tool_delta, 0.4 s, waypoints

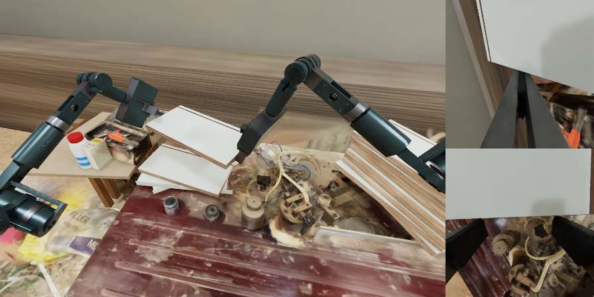R 78 430 503, -27 94 20, 59 0 81, 80. L -242 427 725, 47 69 56, -41 73 -55, 0. Base. Camera 684, 0 64 77, 100 0 0

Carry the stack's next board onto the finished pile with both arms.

R525499576502506493500 L451562521501496496500 B500500500
